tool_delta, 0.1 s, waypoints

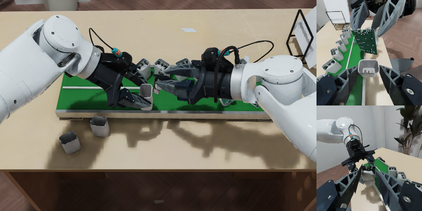R -2 654 532, -89 30 35, 42 25 87, 34. L -48 727 531, 72 69 -3, -5 1 -100, 42. Camera 869, -2 82 57, 100 2 0

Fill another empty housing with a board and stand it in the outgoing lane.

R512491508512496485466 L499498499497499503458
